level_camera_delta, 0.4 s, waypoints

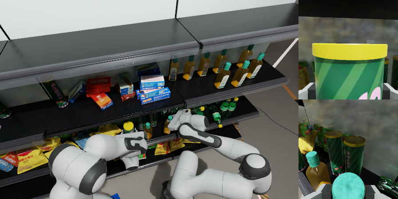R 153 1013 693, -72 52 46, 55 3 83, 33. L -149 1014 595, -16 13 98, 99 1 16, 67. Camera 1248, 0 75 66, 100 1 0

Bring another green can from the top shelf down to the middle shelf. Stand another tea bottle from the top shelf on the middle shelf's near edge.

R453512500501498496494 L495503570505505500494
